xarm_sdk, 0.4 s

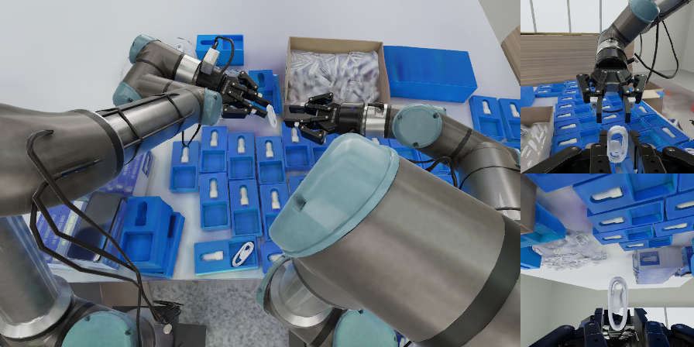R 489 -128 225, 29 91 -30, -95 31 0, 37. L 509 -60 229, -30 -90 -30, -95 32 0, 26. Camera 24 -38 849, 44 -2 -90, -1 -100 1
right.set_servo_cartesian([488.7, -128.3, 224.7, -179.9, 72.7, -107.7])
right.set_gripper_position(358)
left.set_servo_cartesian([508.8, -60.1, 228.5, 179.9, -72.4, -108.4])
left.set_gripper_position(251)

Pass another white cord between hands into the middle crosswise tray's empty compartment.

right.set_servo_cartesian([494.0, -105.8, 215.0, -180.6, 72.6, -108.9])
right.set_gripper_position(408)
left.set_servo_cartesian([508.8, -60.1, 228.5, 179.8, -72.4, -108.2])
left.set_gripper_position(1)
